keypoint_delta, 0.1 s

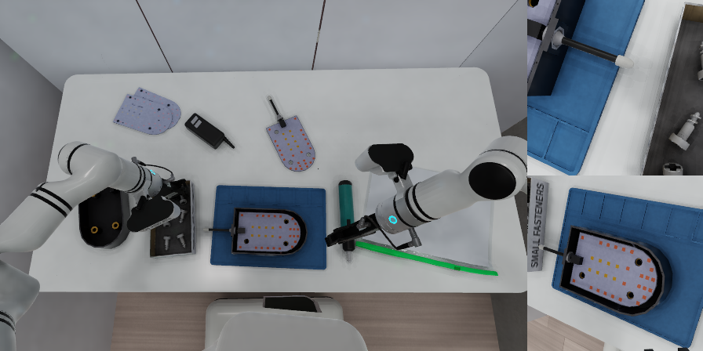R 123 690 72, -46 87 -17, 84 49 22, 22. L -234 829 198, 21 98 8, -91 22 -36, 15. Camera 852, -3 96 29, 100 3 0

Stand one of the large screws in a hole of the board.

R500500500504502501496498499 L500500500509497504489502496
